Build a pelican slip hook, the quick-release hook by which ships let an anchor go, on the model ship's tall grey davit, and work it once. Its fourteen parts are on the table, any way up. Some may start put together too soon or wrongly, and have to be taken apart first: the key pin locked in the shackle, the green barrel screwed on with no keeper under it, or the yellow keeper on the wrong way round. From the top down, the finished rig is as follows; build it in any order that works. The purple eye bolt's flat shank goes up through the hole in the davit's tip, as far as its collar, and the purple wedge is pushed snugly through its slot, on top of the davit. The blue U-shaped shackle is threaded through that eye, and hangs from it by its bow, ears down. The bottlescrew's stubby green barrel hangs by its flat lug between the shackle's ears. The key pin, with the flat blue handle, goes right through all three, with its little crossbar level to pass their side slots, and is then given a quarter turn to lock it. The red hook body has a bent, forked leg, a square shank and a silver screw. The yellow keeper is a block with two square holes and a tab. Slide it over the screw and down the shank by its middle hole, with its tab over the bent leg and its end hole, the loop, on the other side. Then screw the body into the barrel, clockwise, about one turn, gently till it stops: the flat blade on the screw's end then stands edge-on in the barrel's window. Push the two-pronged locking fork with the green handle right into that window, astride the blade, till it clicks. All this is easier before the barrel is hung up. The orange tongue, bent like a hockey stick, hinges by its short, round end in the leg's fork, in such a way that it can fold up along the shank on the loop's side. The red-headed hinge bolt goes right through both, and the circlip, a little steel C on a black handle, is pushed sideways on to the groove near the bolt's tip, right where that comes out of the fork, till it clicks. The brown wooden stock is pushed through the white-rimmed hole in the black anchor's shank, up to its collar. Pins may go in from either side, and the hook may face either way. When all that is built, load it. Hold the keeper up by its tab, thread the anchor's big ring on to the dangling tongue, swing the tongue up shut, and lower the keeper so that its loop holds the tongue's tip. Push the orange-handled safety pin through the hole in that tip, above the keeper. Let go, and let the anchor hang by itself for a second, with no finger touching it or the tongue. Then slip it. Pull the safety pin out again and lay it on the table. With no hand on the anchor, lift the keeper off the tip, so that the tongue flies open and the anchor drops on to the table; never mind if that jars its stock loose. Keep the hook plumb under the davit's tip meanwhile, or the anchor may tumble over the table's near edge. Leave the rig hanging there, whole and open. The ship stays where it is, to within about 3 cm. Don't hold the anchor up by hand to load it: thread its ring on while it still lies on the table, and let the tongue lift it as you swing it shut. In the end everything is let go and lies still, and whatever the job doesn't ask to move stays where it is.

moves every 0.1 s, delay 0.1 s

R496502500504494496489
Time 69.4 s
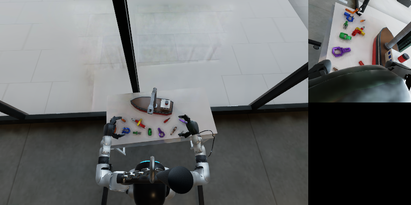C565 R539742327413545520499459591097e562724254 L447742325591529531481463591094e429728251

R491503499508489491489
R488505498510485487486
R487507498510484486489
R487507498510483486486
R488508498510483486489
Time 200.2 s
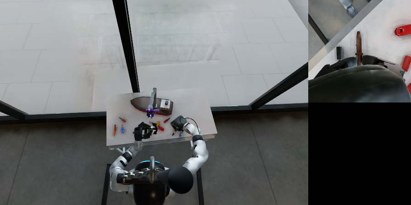C565 R537765328490596474419507558010e559711279 L493726316587453513461448576018e446735262

R469458493504493514495 L502500492513494504490
R476469498503495511495 L503500493509497503490e507503496
R475471497503495512495 L502501493509497503490
R471469496502494513495 L501500492511496504490
R468465495503492515495 L502501491512495505490
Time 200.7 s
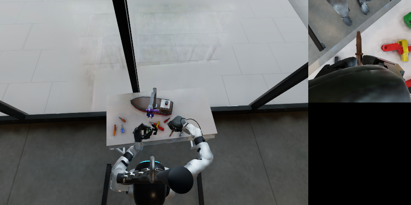C565 R530756324481595474415498553010e563708276 L492725315588454513457436564018e448736262

R466464499503492516495 L503500490513494505490
R464463502503491518495 L503500490514493505490
R468466504503492516495 L503500491512495504490
R466466508503491517495 L503501491513495504490
R467466513502492517495 L503500491513494504490
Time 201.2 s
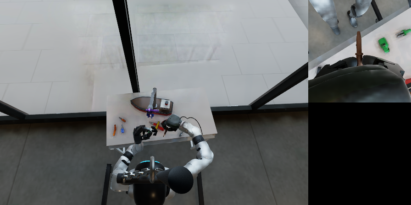C565 R517744322465589470411480542009e561707278 L492724312589456515454422543018e450736262

R468468514502492516495 L503500491513495504490
R471469516502493515495 L503499491512495505490
R474471517502494514495 L503500492511496504490
R476472517502494514495 L504499493511496504490e508503497
R481476514502495512495 L504500494509497503490e510503496
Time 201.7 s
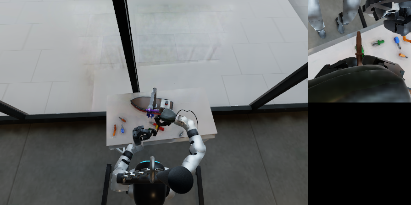C565 R505734329453582466413464532009e554708286 L492723309589458515455413523018e451737263

R484479507502496510495 L502501496505499502490
R485481501502497508495 L502503496
R485481498503497507495 L503503496
R485481498503498507495 L503503497
R488483499502498507495 L503503497e508503495
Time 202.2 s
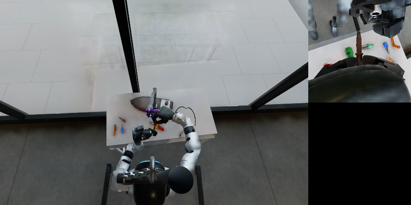C565 R500731329450578463414458528009e549708289 L491722309590458515456412517018e453737262

R489483500502499507495 L503502497e509503495
R489483499502498507495 L502501499
R488483499503498506495
R491485500503499506495
R493487501502499505495
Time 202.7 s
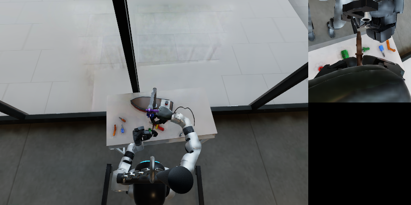C565 R498729328448577462415455527009e549708289 L492723308590459514457412519018e455738261

R494487502502500504495
R495488502502500504495
R495488502503499504495
R495488502503499504495
R496490502502499504495
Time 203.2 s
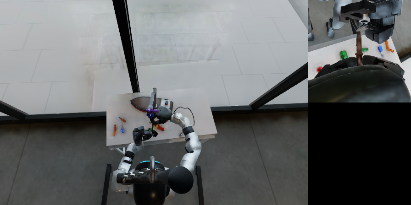C565 R497728328447576463415454527009e549708289 L492723308590458514456412518018e455738261

R496493501501500503495
R498496500
R499498500
hold
hold
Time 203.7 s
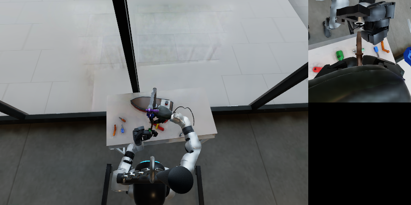C565 R496726328445575464417451526009e549707289 L492723308590458514456412518018e455738261

hold
R502498499498502500495
R504497497496505500495
R502497494496504500495
R499499492
R497499493
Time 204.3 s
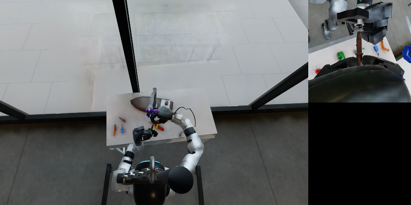C565 R497725327443574464418452531009e552707287 L492723308590458514456412518018e455738261

R498500493
R499500496
R499501497
hold
hold
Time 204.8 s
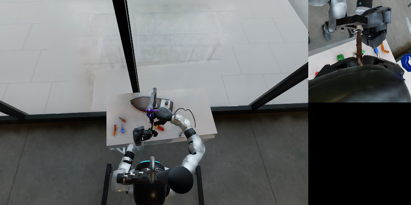C565 R497724325443574464418452531009e554707286 L492723308590458514456412518018e455738261

hold
hold
hold
hold
hold
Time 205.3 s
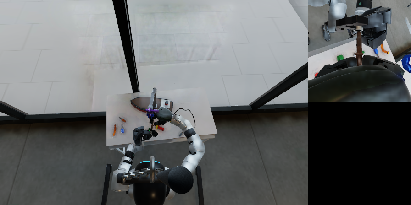C565 R497724325443573463418452532009e554707286 L492723308590458514456412518018e455738261

R500500499500499500495
hold
R499499496
R499499494
R498498491
R497497492
R497497491
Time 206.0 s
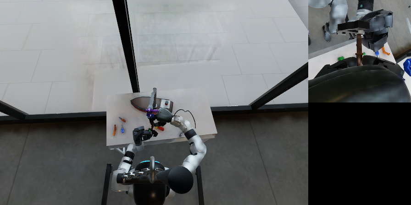C565 R497724323444574463418453531009e556707285 L492723308590458514456412518018e455738261

R497497492
R498497492
R497497492
R497497492
R497497492
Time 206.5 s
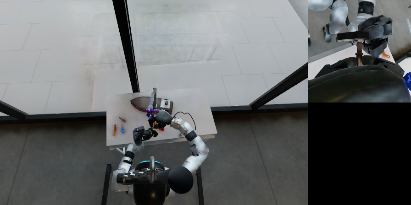C565 R496724320444574463418453531009e558707283 L492723308590459514457412519018e455738261

R497497492
R497497491
R497497492
R497497493
R498498494
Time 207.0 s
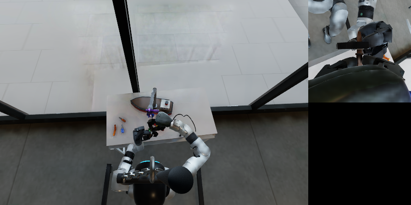C565 R495723316444574463418453531009e559706281 L492723308590459514457412519018e455738261

R498498494
R499498496
R499498498
R499498499
hold
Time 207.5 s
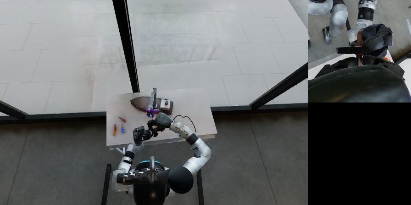C565 R495723315444574463418453531009e560706280 L492723308590459514457412519018e455738261

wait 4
R499499499501499501522
R499499499501499501522
R499500499501499500514
R501502501500500499510
R501502501500500499508
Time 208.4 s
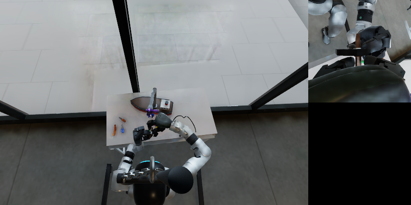C565 R494722314443573463418451530018e560706280 L492723308590459514457412518018e455738261

R501502501500500499506
R500502500500500499505
R500502500500500499505
R500501500500500499505
R500501500500500500505
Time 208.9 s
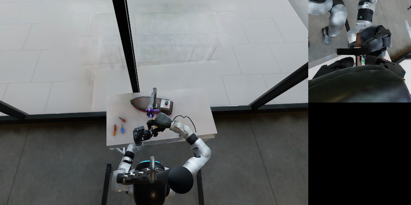C565 R494722315443573463418452530020e560706280 L492723308590459514457412518018e455738261

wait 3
R502497500 L498502500
R503495500 L496505500
R504493500 L496507500
R504491500 L497507500
R503492500 L498504500
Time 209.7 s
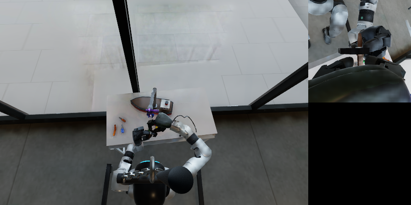C565 R496721315443574463418452530020e561705280 L491725308590458514456412519018e455737262

R501495500 Le504501499
R501496500 Le505501498
R501497500
R501497500
R501497500
